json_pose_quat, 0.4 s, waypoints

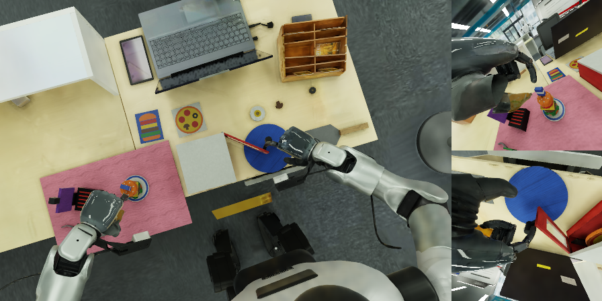R 351 -137 65, 6 35 -93, 80 54 25, 69, tips 23 95 132, 19 170 137, 2 107 74, -20 110 78, -39 109 74. L 358 348 198, 5 -1 -100, -84 54 -5, 27, tips 55 -112 114, 58 -147 129, 28 -105 68, 7 -114 72, -12 -119 68. Camera 348 44 1263, 6 -2 -100, -34 -94 0
{"right": {"position": [0.351, -0.137, 0.065], "rotation": [0.055, -0.448, -0.875, -0.173], "gripper": 0.069, "thumb": [0.023, 0.095, 0.132], "index": [0.019, 0.170, 0.137], "middle": [0.002, 0.107, 0.074], "ring": [-0.020, 0.110, 0.078], "little": [-0.039, 0.109, 0.074]}, "left": {"position": [0.358, 0.348, 0.198], "rotation": [0.021, -0.482, 0.876, -0.017], "gripper": 0.027, "thumb": [0.055, -0.112, 0.114], "index": [0.058, -0.147, 0.129], "middle": [0.028, -0.105, 0.068], "ring": [0.007, -0.114, 0.072], "little": [-0.012, -0.119, 0.068]}}

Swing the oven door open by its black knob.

{"right": {"position": [0.411, -0.161, 0.065], "rotation": [0.051, -0.451, -0.874, -0.173], "gripper": 0.073, "thumb": [0.024, 0.096, 0.132], "index": [0.019, 0.169, 0.137]}, "left": {"rotation": [0.022, -0.482, 0.876, -0.016], "gripper": 0.033, "thumb": [0.055, -0.113, 0.114], "index": [0.058, -0.146, 0.129]}}
